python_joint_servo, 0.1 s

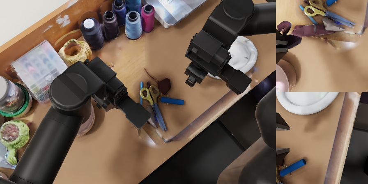R joints -31 -40 58 -112 45 -45 91, 263 -110 98, 0 0 -100, -23 97 0, 33. L joints -62 48 -84 -107 -30 -22 -80, 353 138 131, 0 1 -100, -14 99 1, 7. Camera 152 205 965, 21 -17 -96, -63 -78 0
right.servo_j([-0.536, -0.704, 1.009, -1.960, 0.786, -0.793, 1.594])
right.gripper.move(0.033)
left.servo_j([-1.080, 0.841, -1.464, -1.870, -0.524, -0.375, -1.388])
left.gripper.move(0.007)

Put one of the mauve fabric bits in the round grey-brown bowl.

right.servo_j([-0.641, -0.632, 1.128, -1.889, 0.792, -0.858, 1.564])
left.servo_j([-1.110, 0.879, -1.459, -1.792, -0.514, -0.493, -1.346])
left.gripper.move(0.000)
